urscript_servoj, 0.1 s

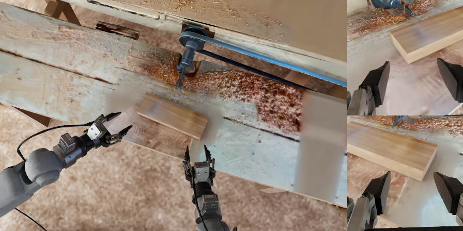R joints -48 35 4 117 64 -32 17, 577 -174 62, 82 33 -47, 37 -93 0, 56. L joints 34 -45 8 -111 -57 37 -11, 597 82 62, 75 -47 -47, -53 -85 0, 57. Camera 390 -158 1073, 26 8 -96, 29 -96 0
servoj([-0.8373, 0.6052, 0.0762, 2.0425, 1.1134, -0.5672, 0.3032]) # right
rq_move(112) # right
servoj([0.5889, -0.7805, 0.1424, -1.9349, -1.0016, 0.6435, -0.1871]) # left
rq_move(111) # left

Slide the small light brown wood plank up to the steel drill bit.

servoj([-0.7862, 0.6100, 0.0248, 1.9877, 1.0954, -0.5767, 0.2566]) # right
rq_move(114) # right
servoj([0.5162, -0.8229, 0.2037, -1.8459, -0.9657, 0.6545, -0.1087]) # left
rq_move(113) # left
